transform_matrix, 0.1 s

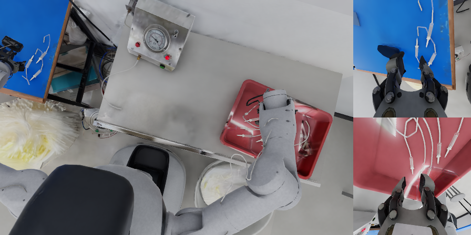R 454 -489 112, -5 -19 -98, -93 -36 12, 36. L 426 698 102, 47 31 -82, -18 -88 -44, 35. Camera 289 -120 1092, 6 1 -100, 25 -97 0
right matrix: 0.375 -0.925 -0.051 0.454 -0.914 -0.360 -0.188 -0.489 0.156 0.118 -0.981 0.112; gripper: 0.036
left matrix: 0.862 -0.180 0.473 0.426 -0.354 -0.882 0.311 0.698 0.361 -0.436 -0.824 0.102; gripper: 0.035

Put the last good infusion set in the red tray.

right matrix: 0.378 -0.924 -0.055 0.452 -0.913 -0.362 -0.186 -0.485 0.152 0.121 -0.981 0.129
left matrix: 0.863 -0.180 0.473 0.426 -0.354 -0.882 0.311 0.698 0.361 -0.436 -0.824 0.102; gripper: 0.036
